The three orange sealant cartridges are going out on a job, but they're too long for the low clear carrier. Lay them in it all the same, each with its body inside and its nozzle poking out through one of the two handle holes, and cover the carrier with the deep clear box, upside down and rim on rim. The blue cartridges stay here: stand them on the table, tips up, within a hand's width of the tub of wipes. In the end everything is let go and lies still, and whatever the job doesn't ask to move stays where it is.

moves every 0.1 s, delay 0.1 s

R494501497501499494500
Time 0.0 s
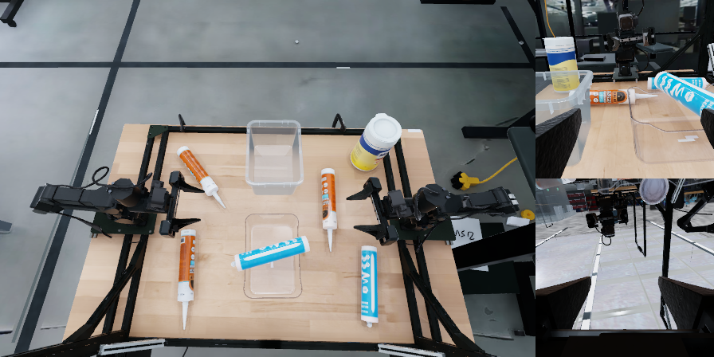C566 R560678302400495491509493401080 L456683308600502497497503400080

R488503494503498489500
R481501490505497485500
R477502488505496482500
R471504486506496479500
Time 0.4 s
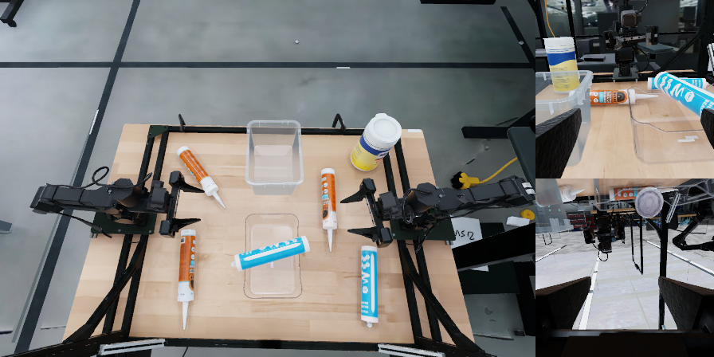C566 R554679298402516488512496401080 L456683308600502497497503400080

R468507486506496477500
R465508483506495476500
R462509483507496476500
R459508481507495476500
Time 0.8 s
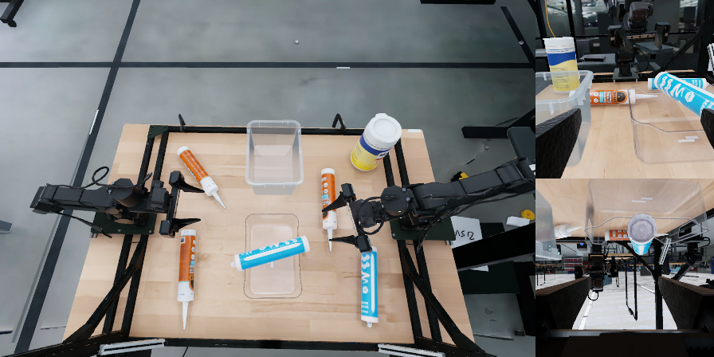C566 R540684292414550485517500401080 L456683308600502497497503400080

R458507481507495476500
R459507482506495476500
R460506481505495477500
R463508483504496480500
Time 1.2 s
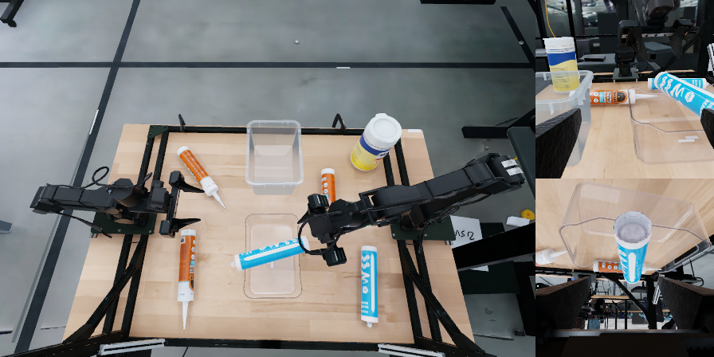C566 R523688284437576486524502403080 L456683308600502497497503400080

R464509484504496483500
R474511488503497488500
R482511491502498493500
R491507496
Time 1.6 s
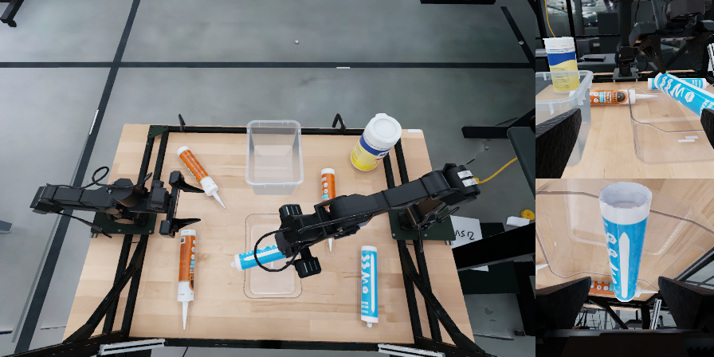C566 R512693279452587487528501404080 L456683308600502497497503400080

R497502499
hold
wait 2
R494510498
R488520497
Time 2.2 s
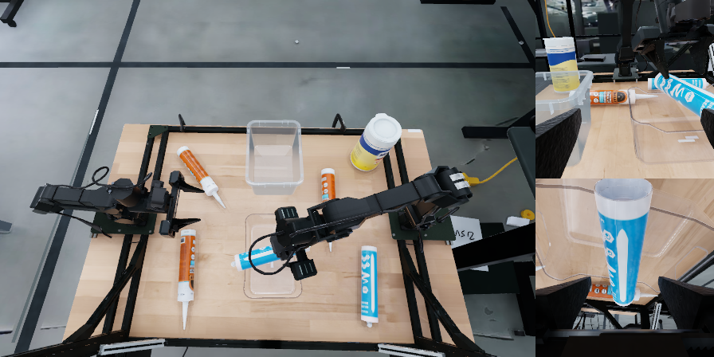C566 R511694279453587487529501404080 L456683308600502497497503400080

R486527497
R486526498
R488522498
R490516497
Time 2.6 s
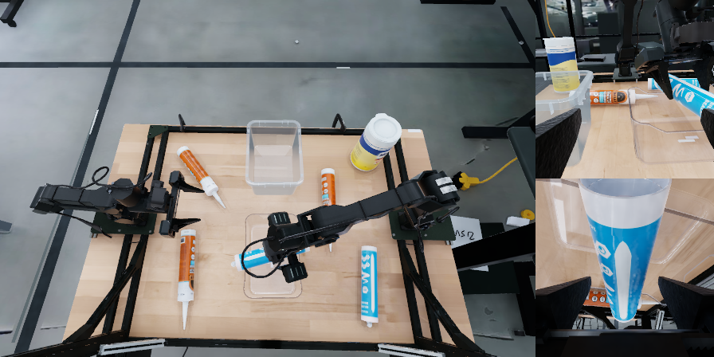C566 R505705278453587487528501404080 L456683308600502497497503400080

R495509498500500500460
R498503500500500500460
R500500500500500500460
R500500500500500500477
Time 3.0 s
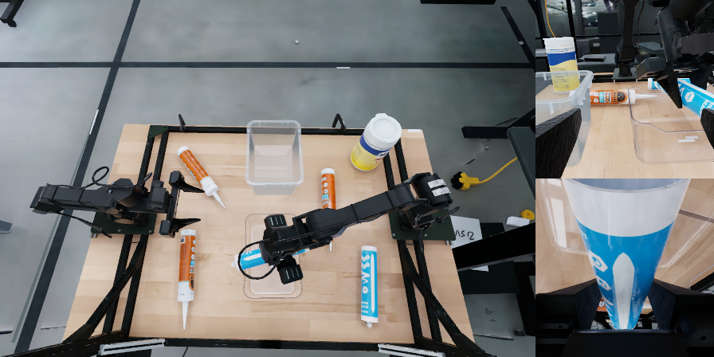C566 R504707277453587487529501404046 L456683308600502497497503400080

R500500500500500500480
R500500500500500500480
R500500500500500500480
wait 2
R503491499500499500490
R505481498500497500490
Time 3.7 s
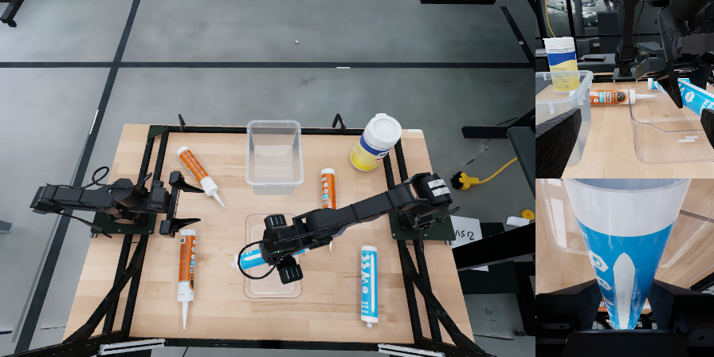C566 R504707277454588487529501404046 L456683308600502497497503400080

R520480491499488501490
R533481485498481503490
R550488479497472505490
R559490477496467507490
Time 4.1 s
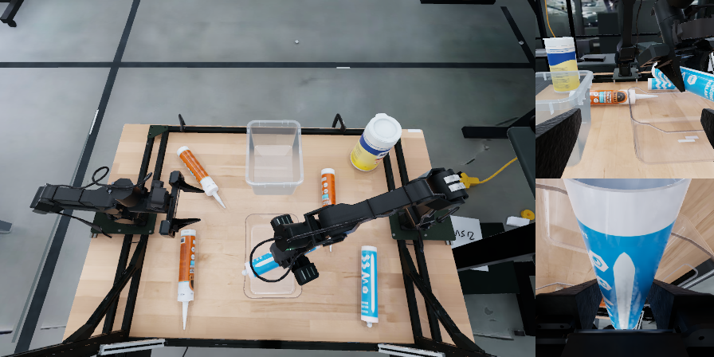C566 R517700272457586474550499413046 L456683308600502497497503400080

R565498476497464509490
R568506476498465509490
R565524479502470504490
R561536482505475499490
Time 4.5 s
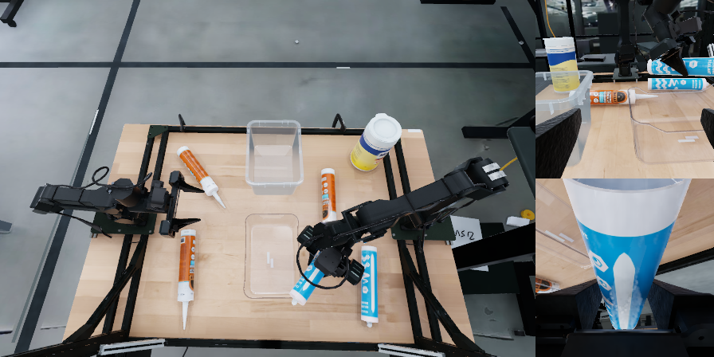C566 R544702263467581452585503447046 L456683308600502497497503400080

R548541488506483496490
R537541494506489494490
R522532497504494496490
R512524498502496498490
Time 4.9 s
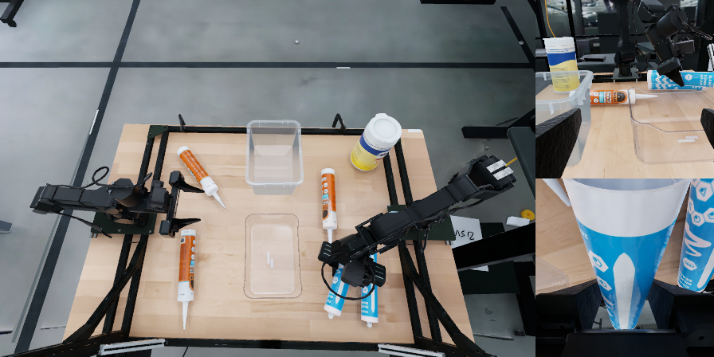C566 R561718260482587454593500462046 L456683308600502497497503400080

R504511499
R500502500
hold
hold
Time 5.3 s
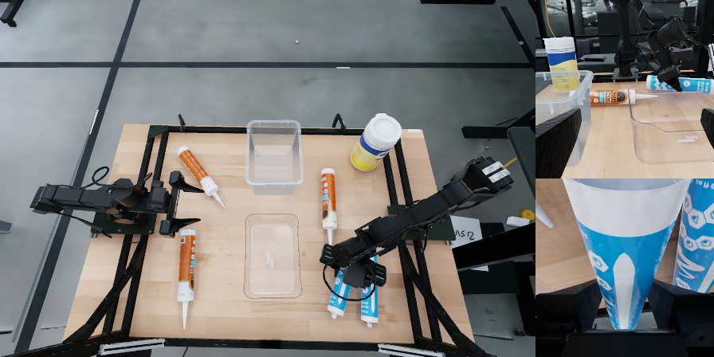C566 R561720261483587454593500464046 L456683308600502497497503400080

hold
hold
R500508499
R499517499
R500518500
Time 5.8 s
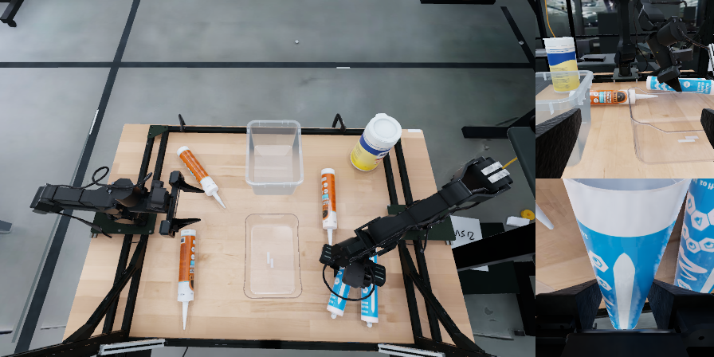C566 R561723260482587454593500464046 L456683308600502497497503400080

R500514500
R500507500500501500525
R500503500500501500525
R500500500500500500520
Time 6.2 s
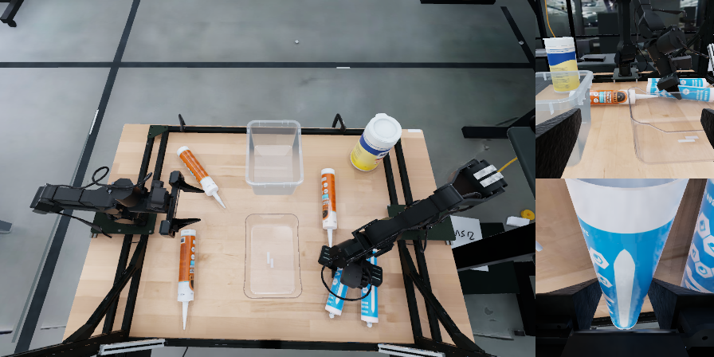C566 R561727260482587454593500464066 L456683308600502497497503400080

hold
hold
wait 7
R503490506 L499503495505502504500
R505479512 L498506491510504509500
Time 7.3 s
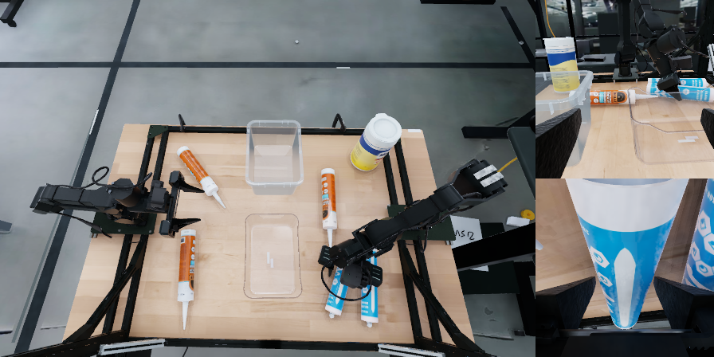C566 R561725261481587454593501464069 L456683307600503496496504400080

R506470517500503499500 L496510484518509516500
R506467520500505499500 L494514479524512520500
R503466525500515497500 L492515476527516522500
R501468529500525494500 L491516476527517523500
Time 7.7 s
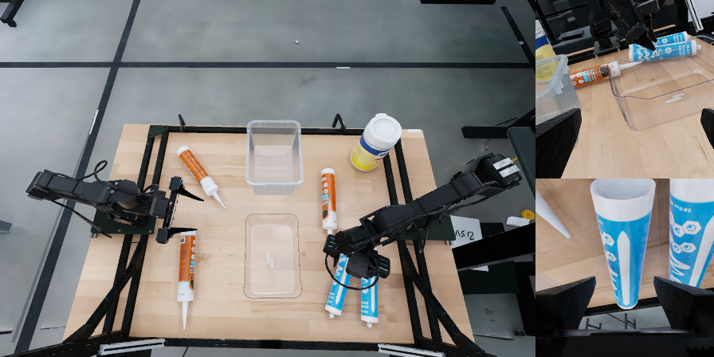C566 R563713269480587456590499457069 L454688300594531486477530408080

R499469532499533492500 L489516476525519523500
R497469534499537493500 L488517475524520523500
R498468534499538494507 L488518476523521524500
R498467535499538495507 L487517474523522524500
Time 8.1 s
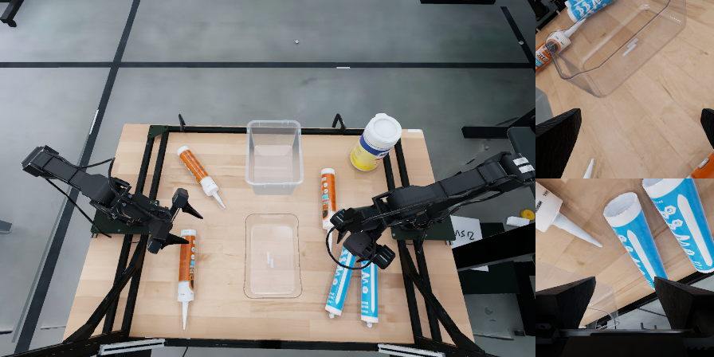C566 R562700282469590469558492419072 L449694290573565479441544432080

R498467535498538495507 L487517475521521525500
R499467535497538496500 L486517475520521526500
R499468534497538497500 L486516475519521527500
R499469534497538498500 L484516474517522528500
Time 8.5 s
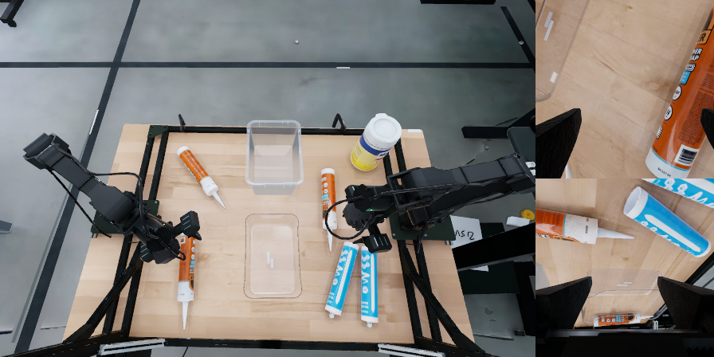C566 R561687296462591485508487401079 L444702280537592486411531466080

R499473530497533499500 L486515477514518526500
R500478525497528500500 L487515479512515524500
R500484517498520500500 L491515486508510517500
R500489512499513500500 L495514491505506510500
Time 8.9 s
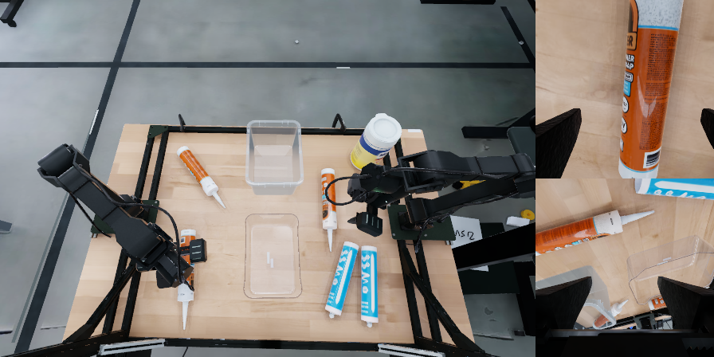C566 R561678307459591498469484406079 L439708272504600498401503489080

R499495505499506500500 L498508496502502504500
L499502498
hold
hold
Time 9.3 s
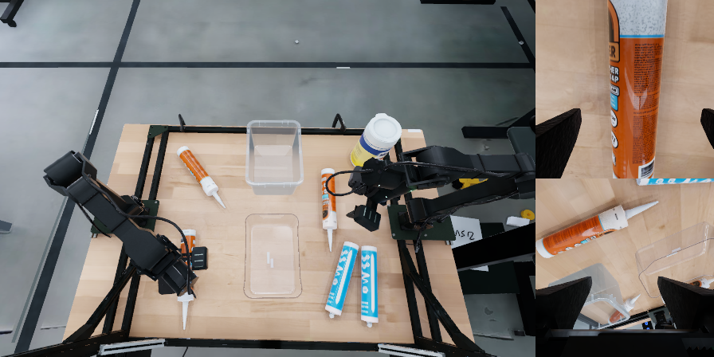C566 R561677308459591500464484408079 L438710271500600500400500492080

hold
L501512500
L501524499
L500531500
L501530500
L500525500
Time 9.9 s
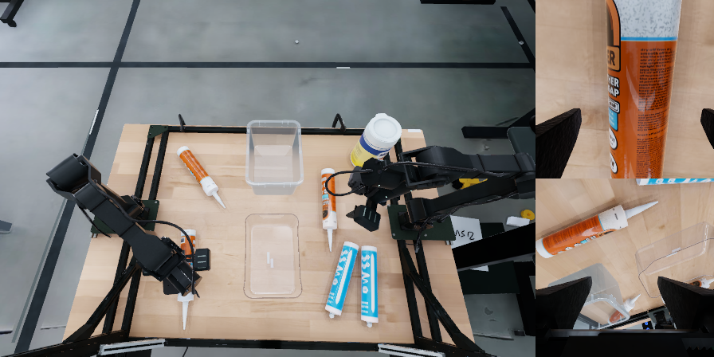C566 R560677308459591500464484408079 L439721271500600500400500491080

L500520500
L500511500500501500460
L500504501500501500460
L501500500500500500460
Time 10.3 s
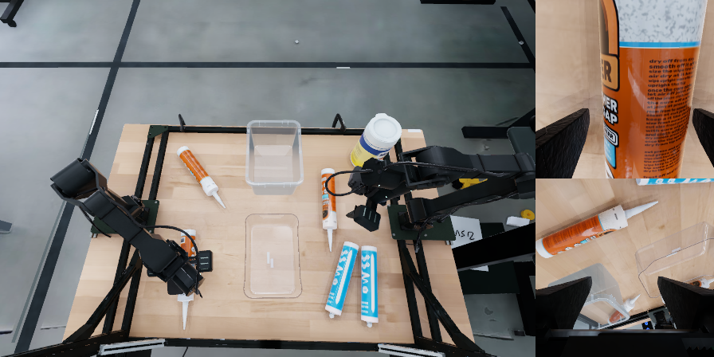C566 R560677308459591500464484408079 L439726270501600499400501492049

L500500500500500500476
L500500500500500500480
L500501501500500500480
L500500500500500500480
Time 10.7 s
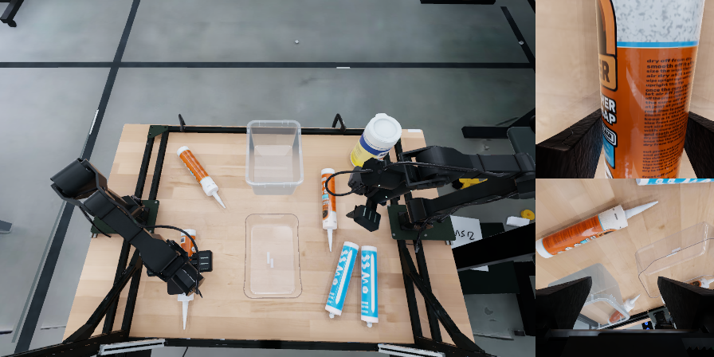C566 R560677308459591500464484408079 L439726271500600499400500492046

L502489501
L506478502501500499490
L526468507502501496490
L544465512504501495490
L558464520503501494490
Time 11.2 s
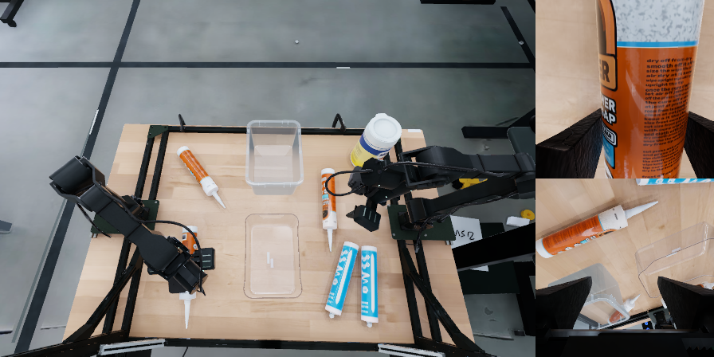C566 R560677308459591500464484408079 L448715273503600502400504492047

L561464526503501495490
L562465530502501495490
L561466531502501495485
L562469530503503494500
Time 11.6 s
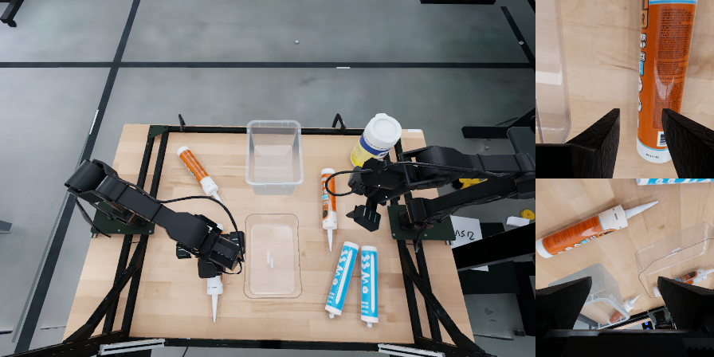C566 R560677308459591500464484408079 L472702284510599505401510493026

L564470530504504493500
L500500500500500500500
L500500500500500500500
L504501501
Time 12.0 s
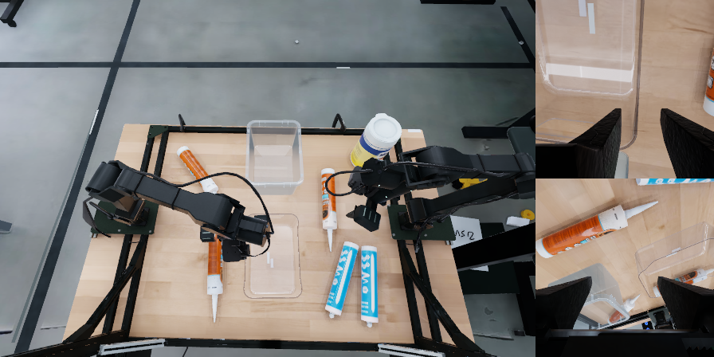C566 R560677308459591500464484408079 L481699288511599507401512495026

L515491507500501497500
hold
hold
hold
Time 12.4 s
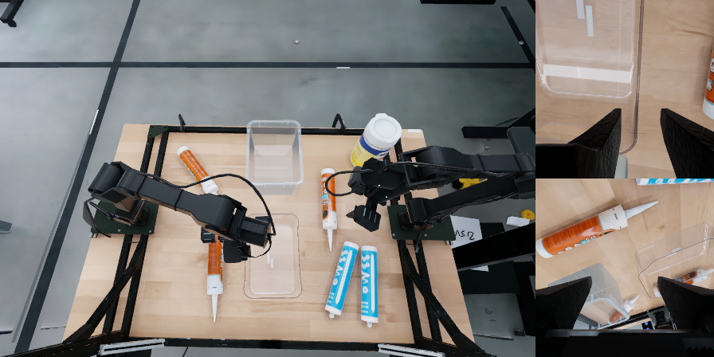C566 R560677308459591500464484408079 L485696291514599508401515497026

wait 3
L491505493499500501500
L482510488498499503500
L468517478496499506536
L457521472495499507536
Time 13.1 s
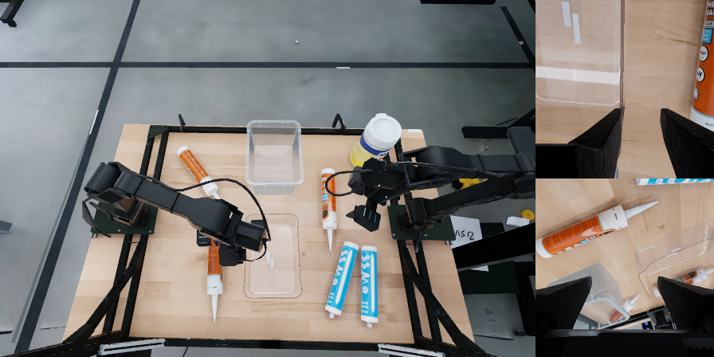C566 R560677308459591500464484408079 L478700286511599506401511496036

L456523471495499507540
L460521475495499507525
L473517483497499505514
L484514489498499502500
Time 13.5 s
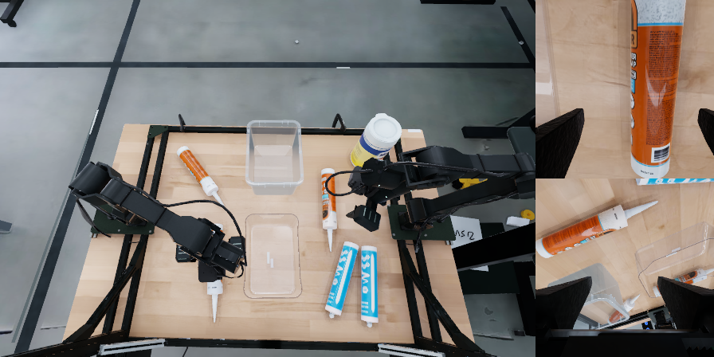C566 R560677308459591500464484408079 L462708276501600499400501494079

L494508496
L498503499
hold
hold
